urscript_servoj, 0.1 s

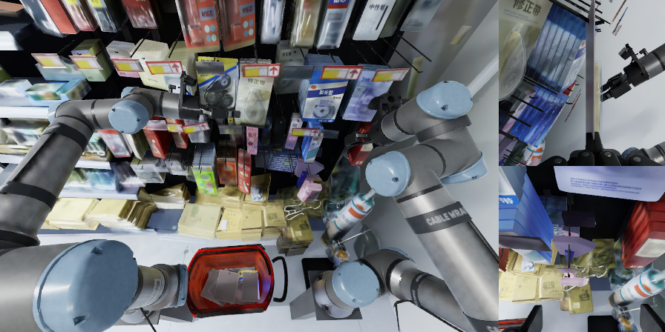R joints -72 -53 -112 -78 82 17, 371 -418 1164, 47 0 -88, -1 -100 -1, 88. L joints -86 -81 -100 -108 11 79, 431 -5 1251, 1 -98 -18, -88 -10 47, 3. Camera -115 -31 1662, 63 -2 -78, -2 -100 1
servoj([-1.2557, -0.9302, -1.9482, -1.3668, 1.4285, 0.2895]) # right
rq_move(0) # right
servoj([-1.4934, -1.4078, -1.7407, -1.8786, 0.1932, 1.3864]) # left
rq_move(247) # left

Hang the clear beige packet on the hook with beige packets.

servoj([-1.5147, -1.3710, -1.9526, -1.2225, 0.2031, 0.8176]) # left
rq_move(255) # left
